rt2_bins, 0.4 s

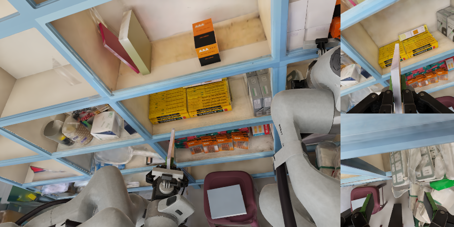R 346 -361 284, 48 1 -88, -3 -100 -3, 87. L 116 91 283, 93 12 -36, -1 -94 -35, 12. Camera -158 -197 1006, 51 34 -79, 10 -94 -33

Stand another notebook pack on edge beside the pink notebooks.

0 128 128 128 128 128 128 0 137 146 181 109 128 129 255
